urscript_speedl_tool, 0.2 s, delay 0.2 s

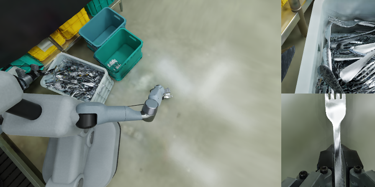R 244 1320 299, 28 96 1, 14 -3 -99, 10. L -796 991 494, 24 60 76, 96 -1 -29, 101. Camera 1365, 0 97 25, 100 0 0

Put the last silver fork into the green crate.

speedl(in_tool([-0.063, -0.178, -0.167, -0.02, -0.04, -0.26]), a=5) # right
rq_move(255) # right
speedl(in_tool([0.000, 0.000, 0.000, 0.00, 0.00, 0.00]), a=5) # left
rq_move(0) # left
